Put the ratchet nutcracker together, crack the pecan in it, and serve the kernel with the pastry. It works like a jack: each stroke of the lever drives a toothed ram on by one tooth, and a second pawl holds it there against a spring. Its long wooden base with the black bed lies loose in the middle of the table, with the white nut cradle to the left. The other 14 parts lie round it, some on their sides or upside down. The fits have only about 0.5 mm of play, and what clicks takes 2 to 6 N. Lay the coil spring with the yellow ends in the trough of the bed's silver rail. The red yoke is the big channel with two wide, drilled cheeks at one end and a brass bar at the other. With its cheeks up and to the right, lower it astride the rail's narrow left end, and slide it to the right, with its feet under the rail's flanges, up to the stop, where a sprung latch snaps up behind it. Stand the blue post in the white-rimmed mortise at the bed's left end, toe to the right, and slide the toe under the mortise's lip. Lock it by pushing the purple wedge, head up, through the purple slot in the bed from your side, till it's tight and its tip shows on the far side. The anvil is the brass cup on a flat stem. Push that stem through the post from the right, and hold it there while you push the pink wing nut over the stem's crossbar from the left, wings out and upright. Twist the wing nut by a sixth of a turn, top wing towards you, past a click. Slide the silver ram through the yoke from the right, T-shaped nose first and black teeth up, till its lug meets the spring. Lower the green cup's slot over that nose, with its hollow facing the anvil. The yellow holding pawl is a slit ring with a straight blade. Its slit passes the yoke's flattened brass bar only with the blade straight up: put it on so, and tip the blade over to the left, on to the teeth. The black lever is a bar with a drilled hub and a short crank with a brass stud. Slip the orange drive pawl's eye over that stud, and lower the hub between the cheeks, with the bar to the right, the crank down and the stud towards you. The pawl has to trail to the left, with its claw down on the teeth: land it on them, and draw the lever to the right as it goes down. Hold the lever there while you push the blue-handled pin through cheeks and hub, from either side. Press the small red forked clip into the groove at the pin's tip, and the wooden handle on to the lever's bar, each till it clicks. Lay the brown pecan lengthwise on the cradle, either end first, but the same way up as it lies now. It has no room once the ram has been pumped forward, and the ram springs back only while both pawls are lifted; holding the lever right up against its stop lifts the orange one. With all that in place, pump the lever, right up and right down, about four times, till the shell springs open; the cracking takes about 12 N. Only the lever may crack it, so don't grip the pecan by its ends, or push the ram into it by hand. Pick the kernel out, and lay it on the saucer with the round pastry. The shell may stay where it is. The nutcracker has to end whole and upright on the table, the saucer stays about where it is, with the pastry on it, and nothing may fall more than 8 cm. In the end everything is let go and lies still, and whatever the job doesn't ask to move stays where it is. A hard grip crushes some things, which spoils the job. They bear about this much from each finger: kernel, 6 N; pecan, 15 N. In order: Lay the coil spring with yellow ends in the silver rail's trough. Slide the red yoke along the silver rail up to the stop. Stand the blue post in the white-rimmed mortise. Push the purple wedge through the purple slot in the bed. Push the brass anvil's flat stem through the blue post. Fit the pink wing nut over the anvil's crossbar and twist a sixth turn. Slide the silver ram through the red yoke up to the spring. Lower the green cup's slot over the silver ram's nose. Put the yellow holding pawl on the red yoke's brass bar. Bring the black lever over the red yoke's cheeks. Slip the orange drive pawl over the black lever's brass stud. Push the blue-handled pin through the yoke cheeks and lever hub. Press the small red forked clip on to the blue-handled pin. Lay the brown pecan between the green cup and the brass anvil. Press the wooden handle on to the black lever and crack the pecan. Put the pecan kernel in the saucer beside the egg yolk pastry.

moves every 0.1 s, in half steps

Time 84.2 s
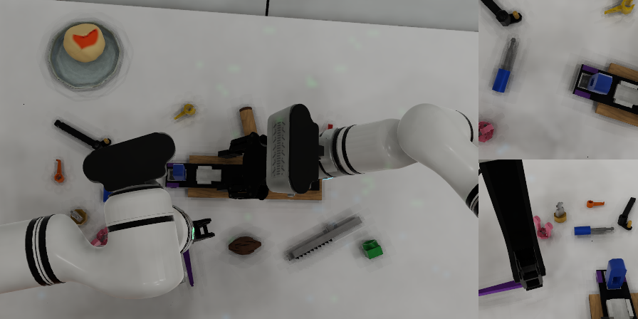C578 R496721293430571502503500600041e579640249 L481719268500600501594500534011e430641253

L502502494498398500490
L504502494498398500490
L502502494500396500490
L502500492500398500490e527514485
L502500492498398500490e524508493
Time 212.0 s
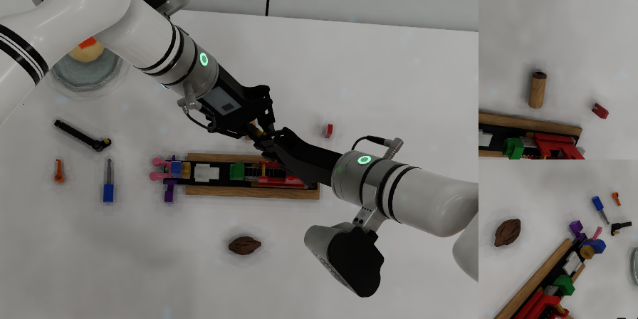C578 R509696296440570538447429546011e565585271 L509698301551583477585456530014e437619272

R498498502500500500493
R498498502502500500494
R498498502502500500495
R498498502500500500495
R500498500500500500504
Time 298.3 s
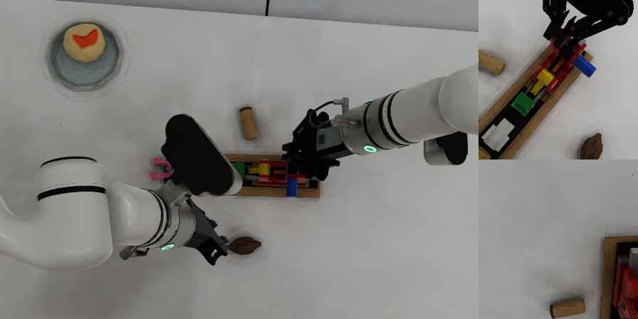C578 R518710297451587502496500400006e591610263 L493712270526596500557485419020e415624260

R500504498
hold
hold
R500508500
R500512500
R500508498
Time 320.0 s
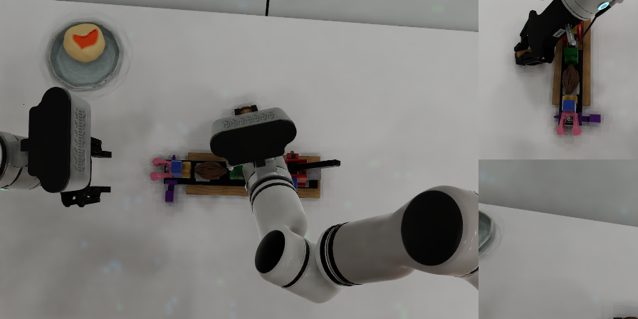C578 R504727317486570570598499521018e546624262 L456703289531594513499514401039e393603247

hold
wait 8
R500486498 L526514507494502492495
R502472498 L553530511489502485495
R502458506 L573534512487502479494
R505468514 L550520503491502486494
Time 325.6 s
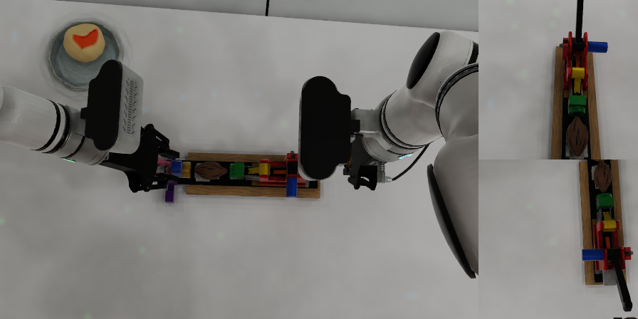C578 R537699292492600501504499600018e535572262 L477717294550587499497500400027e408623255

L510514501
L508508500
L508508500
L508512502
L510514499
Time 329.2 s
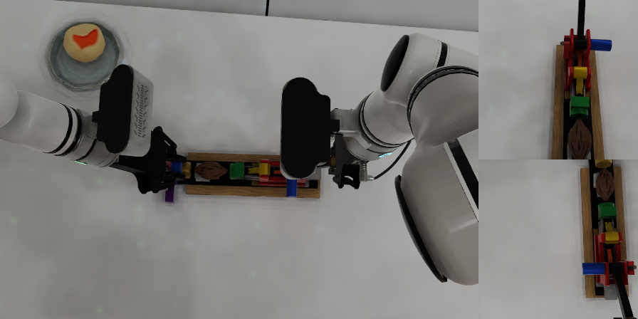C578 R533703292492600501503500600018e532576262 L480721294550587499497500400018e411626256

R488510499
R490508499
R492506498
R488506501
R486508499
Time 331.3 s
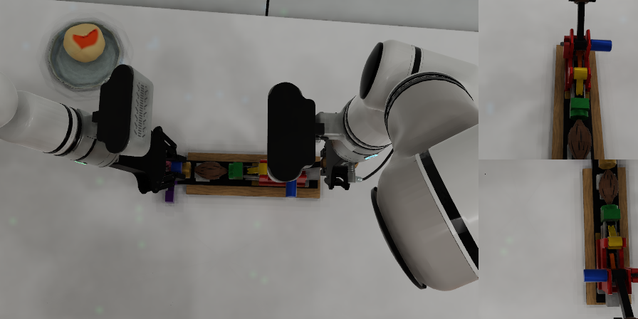C578 R531705293494600501502499600018e531578262 L480721294550587499497500400018e411626256

R492500498e527492513
R492500500e516496507
R492500498
R492500498
R492500498
R492500498
R492500498
R492500498
R492500498
R490500499
R490500499
R492500498
R492500498
R492500498
R492500498
R492500496e508500504
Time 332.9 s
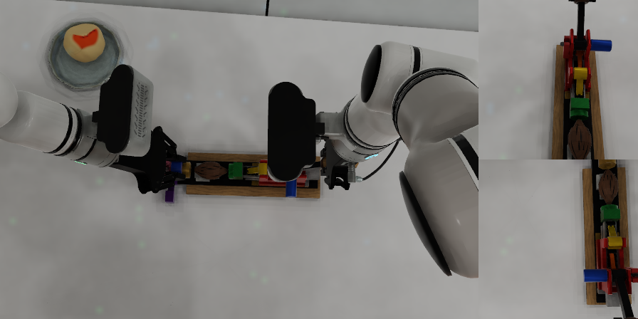C578 R531705293493600501502499600018e534577263 L480721294550587499497500400018e411626256

R492500496e522496509
R492500498e527496511
R492500500e516498507
R492500498
R492500498
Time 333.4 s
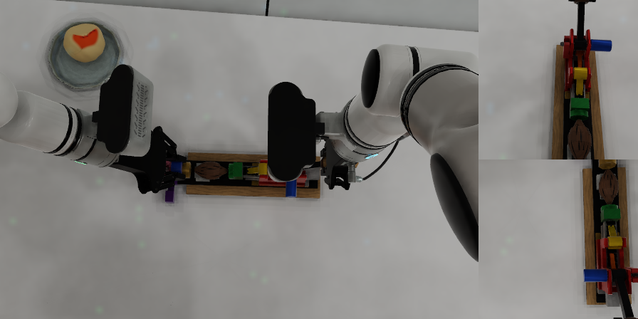C578 R531705293493600501502499600018e538576265 L480721294550587499497500400018e411626256

R490500499
R490500499
R492500498
R492500498
R490500499
R490500499
R492500498
R492500498
R490500499
R490500499
R492500498
R492500498e504500502
R492500496e516498505
R492500498e524498509
R492500500e522500509
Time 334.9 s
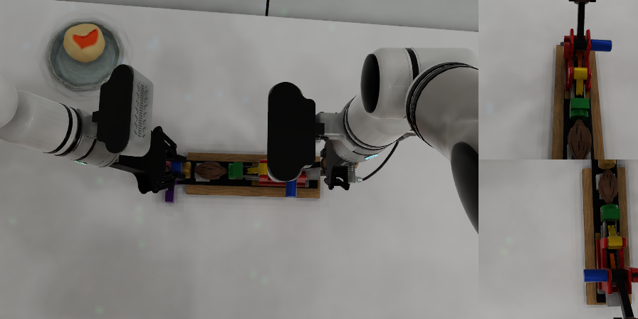C578 R531705292494600501502499600018e540576265 L480721294550587499497500400018e411626256

R492500498e510500503
R492500498
R490500499
R490500499
R490500499
R492500498
R492500498
R490500499
R490500499
R490500499
R490500499
R492500498
R492500498
R490500499
R492496498500502496490
R492494498499502490490
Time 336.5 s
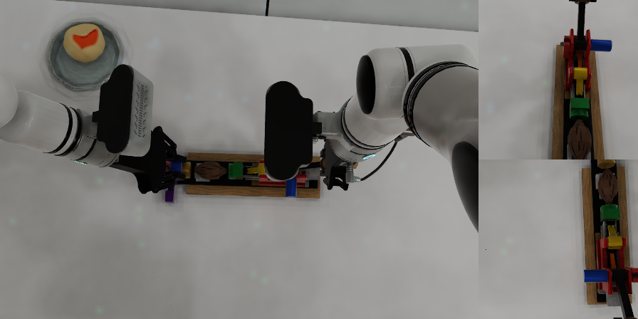C578 R531705292496600500503500600018e538576265 L480721294550587499497500400018e411626256

R492492498501500482490
R492490498501500476490
R490490499501496474490
R490490499501496474490
R492494498499496478490
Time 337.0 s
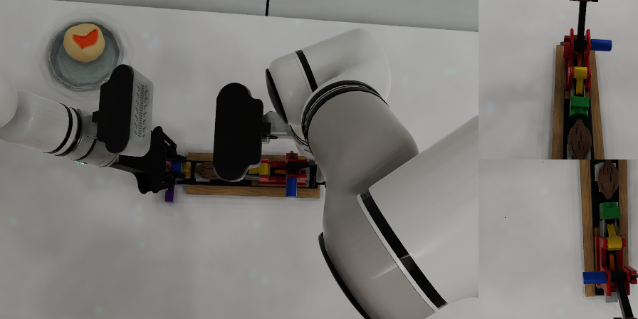C578 R528703292515599501504499600018e524580257 L480721294550587499497500400018e411626256

R494496498499496482490
R500500498500498496490
R504502498500498506490
R506504500501500518490
R508506502501502524490
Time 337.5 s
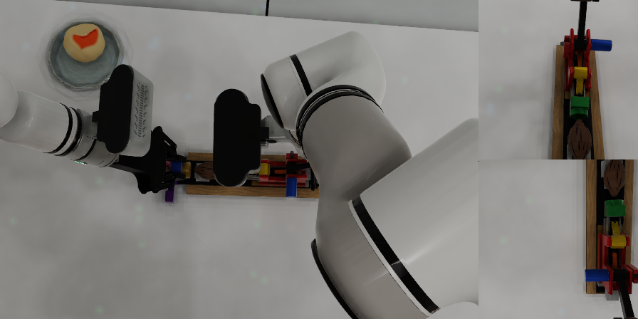C578 R529703292513599501501498600018e525580258 L480721294550587499497500400018e411626256

R508506502499504528490
R508508502500504530490
R508508502502504530490
R508508502501506528490
R508508502499504528490
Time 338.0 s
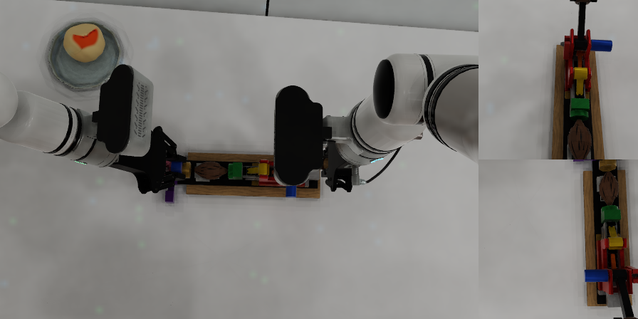C578 R531706292488599502502499600018e546576267 L480721294550587499497500400018e411626256

R508510502499504528490
R508510500499504526490
R508510500499504524490
R506510500501504524490
R506510500501504524490
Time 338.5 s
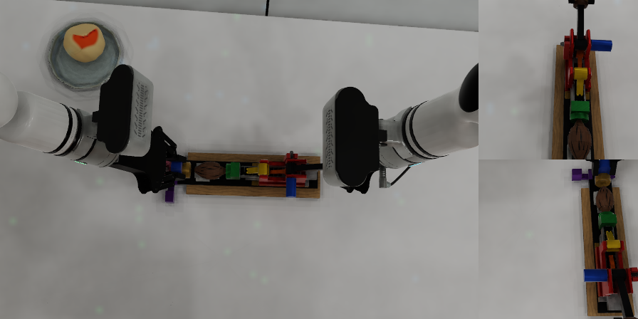C578 R533708292467594503502498600018e570582270 L480721294550587499497500400018e411626256

R506510498499504524490
R506510498497502524490
R504510498499502524490
R504510498499502524490
R504512496499502524490
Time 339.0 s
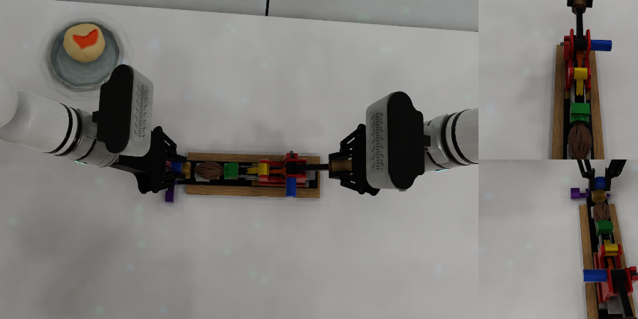C578 R534711293448585503503498600018e588593267 L480721294550587499497500400018e411626256

R504512496499502526490
R502510496497502520490
R502510496497504514490
R498504496498500508490
R498502496
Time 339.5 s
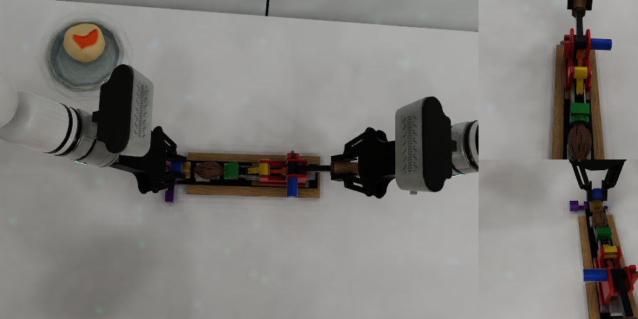C578 R535713292438578503504499600018e594602263 L480721294550587499497500400018e411626256

hold
hold
hold
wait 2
R498496498500500496490
R498494498500500492490
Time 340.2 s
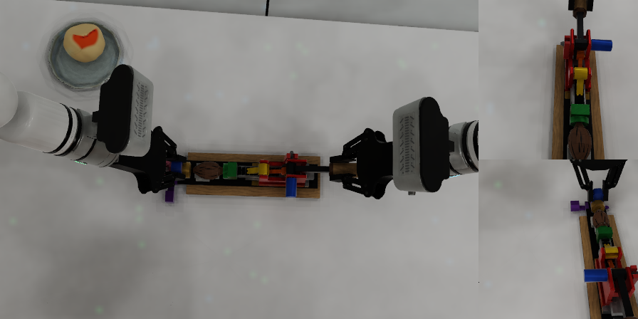C578 R534713292439579503504500600018e593601264 L480721294550587499497500400018e411626256

R498490502501500484490
R498486504501500478490
R496484504501498476490
R496484504501498478490
R496486506503498480490
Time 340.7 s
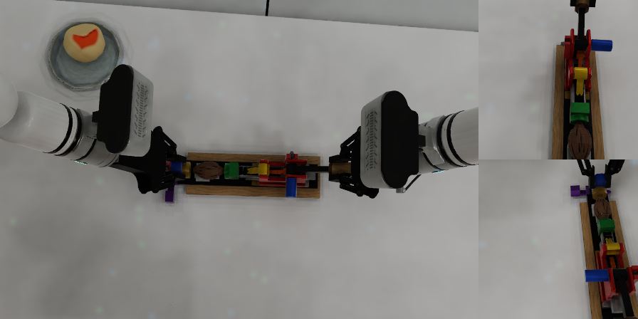C578 R534710292454589502505500600018e583589268 L480721294550587499497500400018e411626256

R496488506503498480490
R494488504501498480490
R494488504501498480490
R492488504501498480490
R492488504501498480490
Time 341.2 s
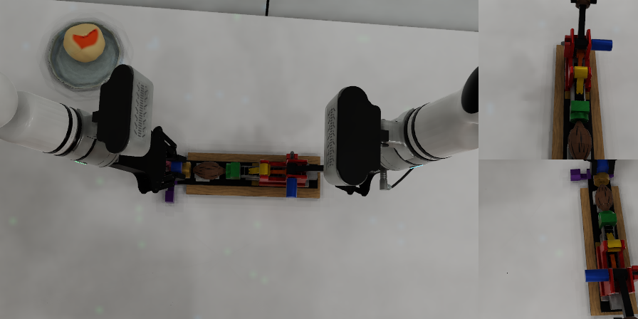C578 R533708292470595502505500600018e567580270 L480721294550587499497500400018e411626256

R492488504501496480490
R492488504501496480490
R490488505501498478490
R490488505501498476490
R488488503501496476490
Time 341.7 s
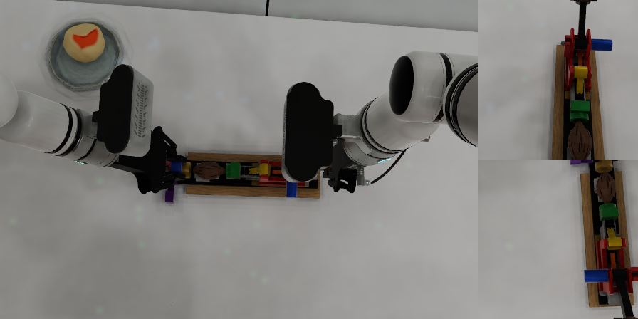C578 R531705292489599501505500600018e546576267 L480721294550587499497500400018e411626256

R488488503501496476490
R488488503501496474490
R488490503501496472490
R488490503501498472490
R488492501501498474490
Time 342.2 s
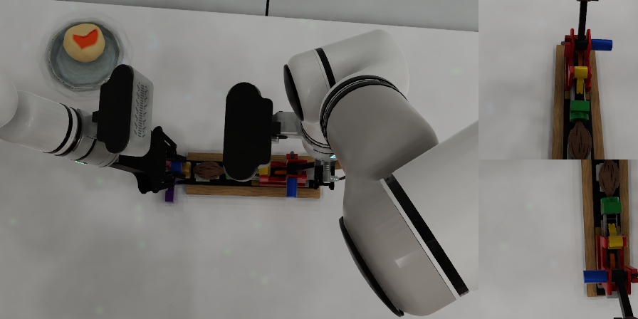C578 R529703292512599500505499600018e526579259 L480721294550587499497500400018e411626256

R490494501501496480490
R494496500501496486490
R498498502500498498490
R502502504500500508490
R506504504501502518490
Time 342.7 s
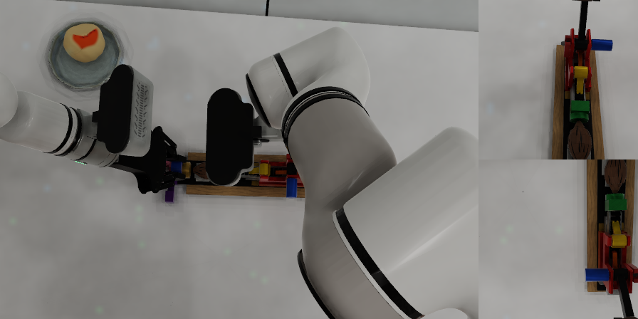C578 R529703292516599500502499600018e523581257 L480721294550587499497500400018e411626256

R506506504501502524490
R506506504501504528490
R508506504502504530490
R506508504501506528490
R506508504501506526490
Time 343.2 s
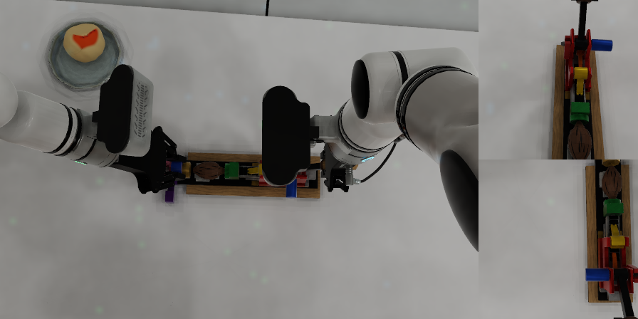C578 R531705292494600501501499600018e540576265 L480721294550587499497500400018e411626256

R506508504501504526490
R506508504501506526490
R506508502501506524490
R506506502501504522490
R504506502499504522490
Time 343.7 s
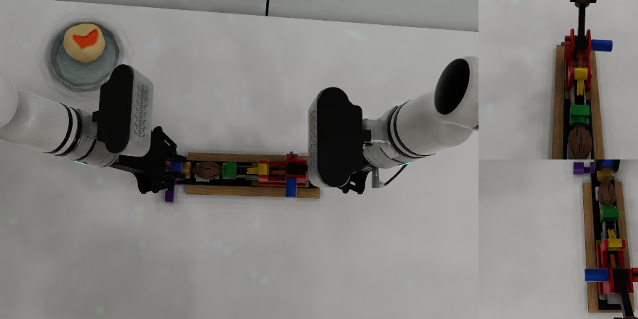C578 R532707292474596502502498600018e563578270 L480721294550587499497500400018e411626256

R504508502499504522490
R504508502499504520490
R504508500499504520490
R504508500501502520490
R504508500499504522490
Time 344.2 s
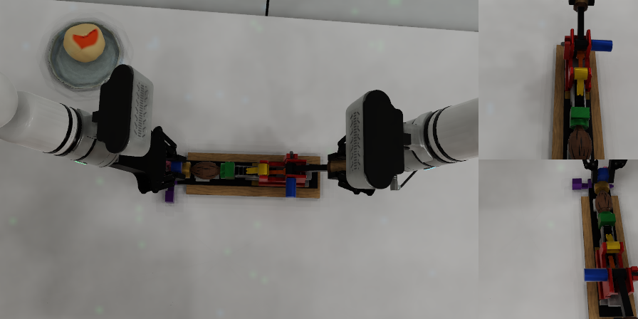C578 R534710292457590503502498600018e580587269 L480721294550587499497500400018e411626256

R504508500499504522490
R504510500499502522490
R504510500499502522490
R502512498499502522490
R502510496499502518490
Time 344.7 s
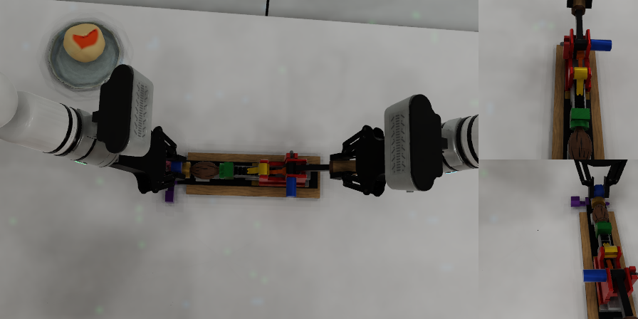C578 R534712292441581503503498600018e592598264 L480721294550587499497500400018e411626256

R500508496499504514490
R500504498498502508490
hold
hold
hold
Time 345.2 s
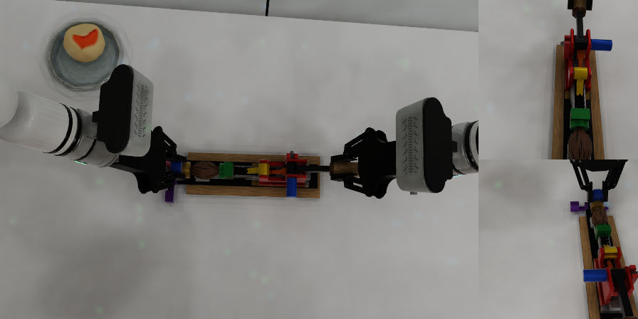C578 R535713292437578503504499600018e594602263 L480721294550587499497500400018e411626256

hold
R498498500500500496490
R498494500499500490490
R498490500499500484490
R498486502501500478490
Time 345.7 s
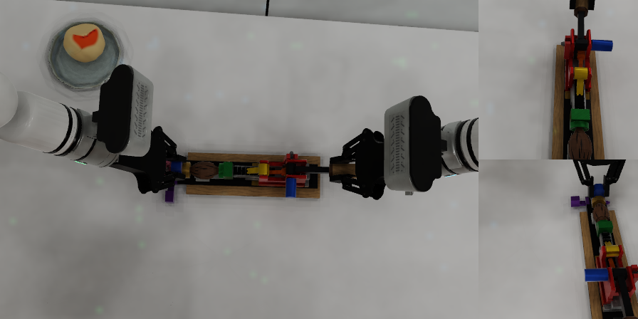C578 R534712292444583503505500600018e591597265 L480721294550587499497500400018e411626256

R496486504501498478490
R496486506501498478490
R496486504501498478490
R494486504503496480490
R494488504503498480490
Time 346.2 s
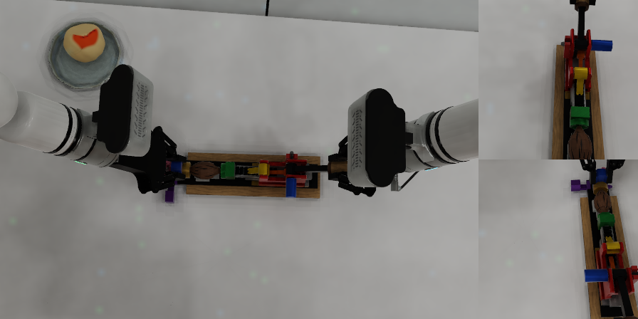C578 R534709292460592502505500600018e578585269 L480721294550587499497500400018e411626256

R494490504501498480490
R494488504501498480490
R494488504501498480490
R492488504501498478490
R492488504503498478490
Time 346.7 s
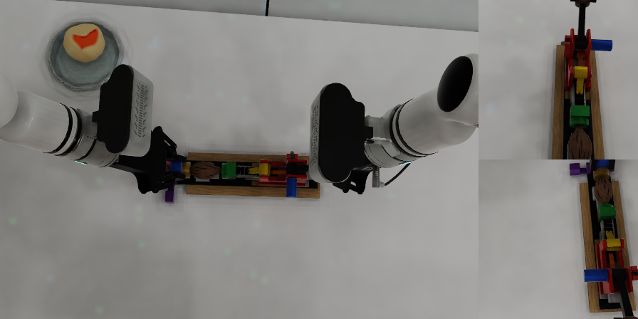C578 R533707292477597501505500600018e559578270 L480721294550587499497500400018e411626256

R490488503503496478490
R490488503501496476490
R490488505501496476490
R488488505501496476490
R488490503501498474490
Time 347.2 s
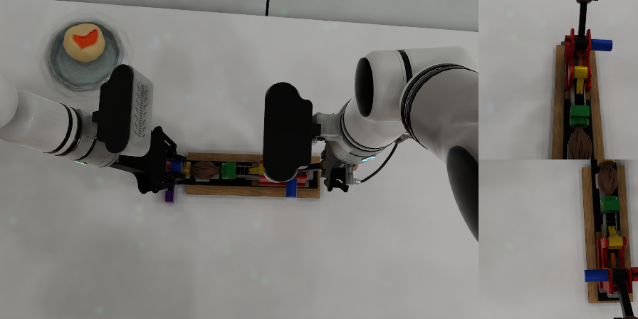C578 R531704292498600501505500600018e537576264 L480721294550587499497500400018e411626256

R488490503501498472490
R488490503501496472490
R488490503501496474490
R490494503501496480490
R492496502501498484490
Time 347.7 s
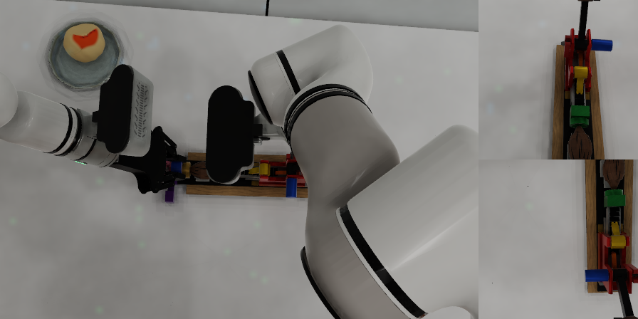C578 R528702292519598500504500600018e522581257 L480721294550587499497500400018e411626256

R498500504502500496490
R502502504502498508490
R504504504503500518490
R506506504501502524490
R506506504501504528490
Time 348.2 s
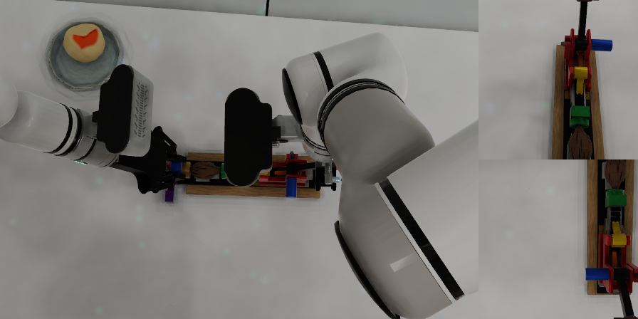C578 R530704292508600501501499600018e528578260 L480721294550587499497500400018e411626256

R508508504502506530490
R506508504501506528490
R506508504501506528490
R506508504501504526490
R506508504501506526490
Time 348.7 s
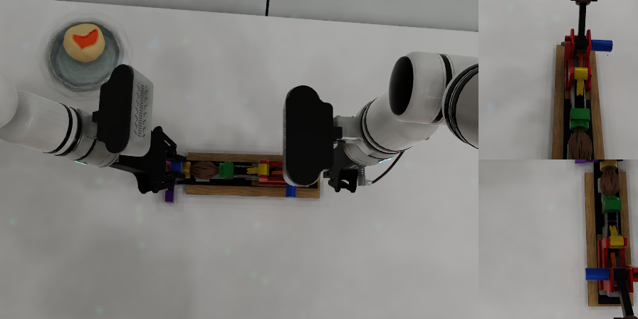C578 R532706292485599501501499600018e550576268 L480721294550587499497500400018e411626256

R504508504501506524490
R504508502501506522490
R504506502501504522490
R504506502501504522490
R504508502499504520490
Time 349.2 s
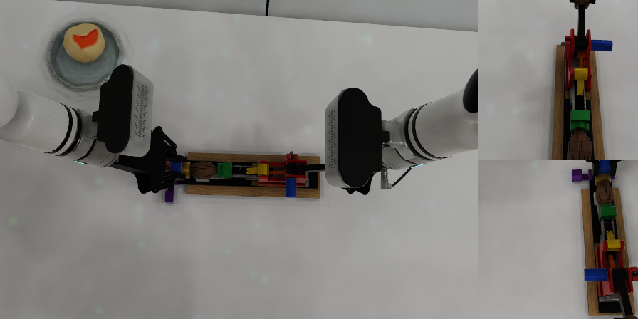C578 R533708292467594502503498600018e571581270 L480721294550587499497500400018e411626256

R504508502499502520490
R502508500499502520490
R502508500499504520490
R500508498499504522490
R498508498499502522490
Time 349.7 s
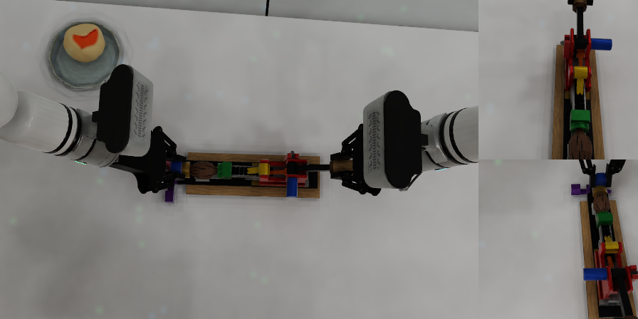C578 R535711292451587503503499600018e586591267 L480721294550587499497500400018e410626256

R498510498499502522490
R498512498499502524490
R498512496499504520490
R496510496499504514490
R496506498498502506490
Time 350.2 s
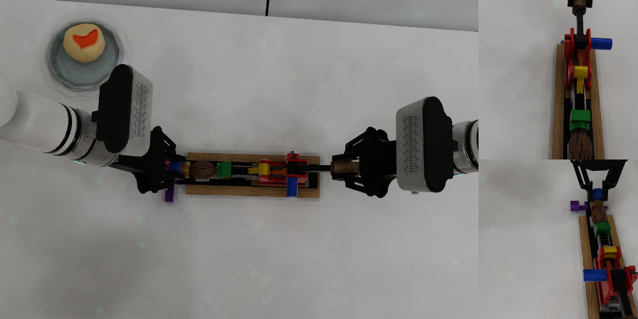C578 R535712292438578503504499600018e594601263 L479721294550587499497500400018e410626256

R496504498
R496502498
R496502498
R496502498
R496502498
R496502498
R496502498
R496502498
R496502498
R496502498
R496502498
R496502498
R494500498500500496490
R494498498499500490490
R494492498499500482490
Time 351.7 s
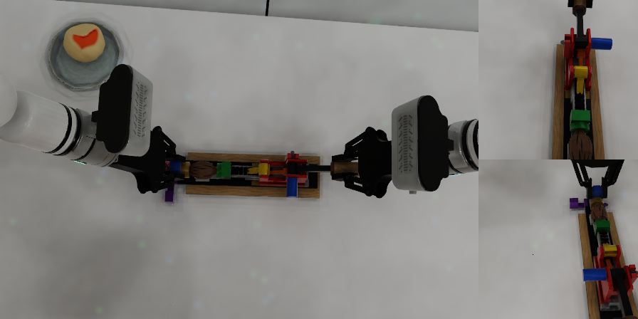C578 R535712292441581503505499600018e592599264 L479721294550587499497500400018e410626256

R494488500501500478490
R492486500501498478490
R492486500501498478490
R492486500501496480490
R492486502501496480490
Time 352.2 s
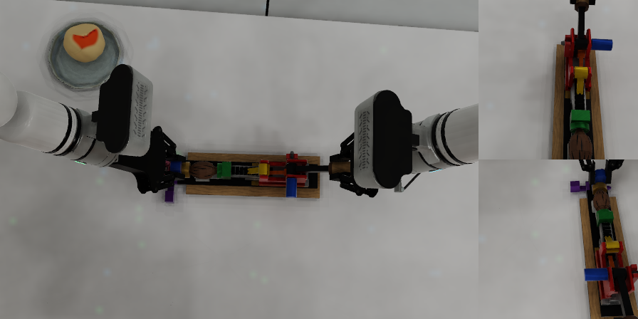C578 R534710292458591502505500600018e580587269 L479721294550587499497500400018e410626256

R492488504501498480490
R492488504501498480490
R492488504501498478490
R492488504501498478490
R490488505503496478490
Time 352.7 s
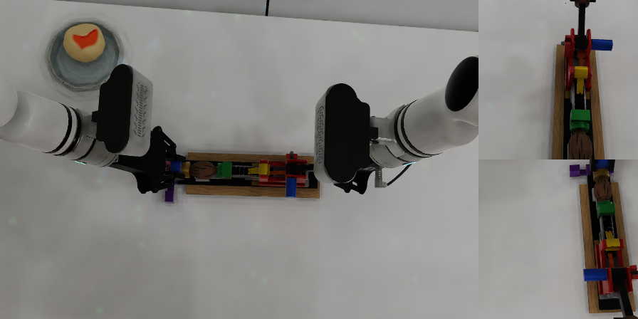C578 R533707292475597502505500600018e561578270 L479721294550587499497500400018e410626256

R492488502501496478490
R490488503501498478490
R488488505501498476490
R488488503501496474490
R488488503503496474490
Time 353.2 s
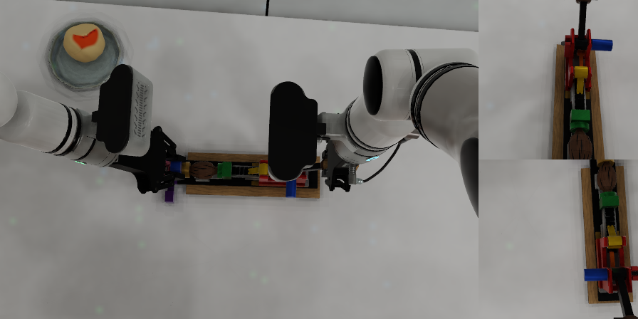C578 R531705292496600501505500600018e539576265 L479721294550587499497500400018e410626256

R488488503501496474490
R486488505501496472490
R486490503501498472490
R488492503501496472490
R492496502501496482490
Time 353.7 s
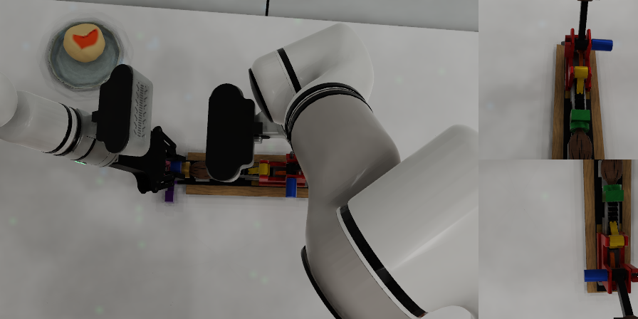C578 R528702292519598500504499600018e522581257 L479721294550587499497500400018e410626256

R496498502502496492490
R500502502502500506490
R504504504503502516490
R504506504501504524490
R506508504501504528490
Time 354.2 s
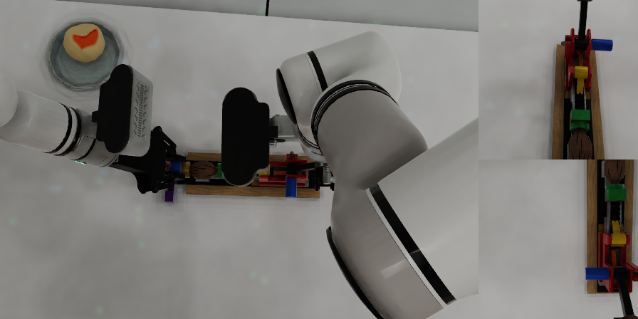C578 R530703292510600501501499600018e527579259 L479721294550587499497500400018e410626256

R506508504502504530490
R506508504502504530490
R506508504502506530490
R504508502501506528490
R502508502501506526490
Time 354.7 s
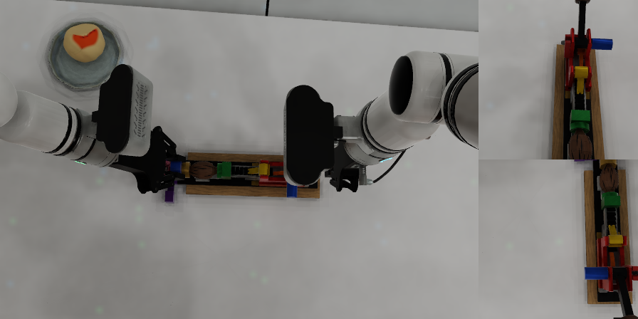C578 R532706292486599501501499600018e549576268 L479721294550587499497500400018e410626256

R500508502501504524490
R500510502501504524490
R502510500499504524490
R500512500499506522490
R500512500499506522490
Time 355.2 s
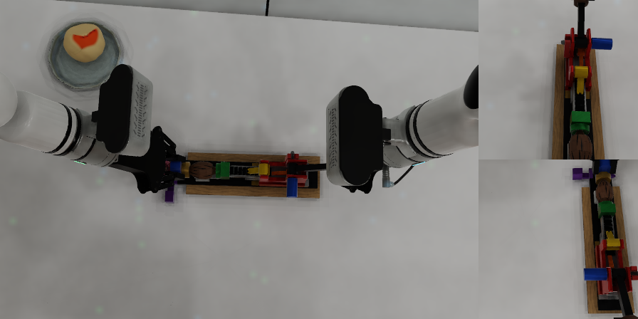C578 R534708292467594502502499600018e570581270 L479721294550587499497500400018e410626256

R500510500501504522490
R500510500499504522490
R498510500499504520490
R498512498499504520490
R498512498499504522490
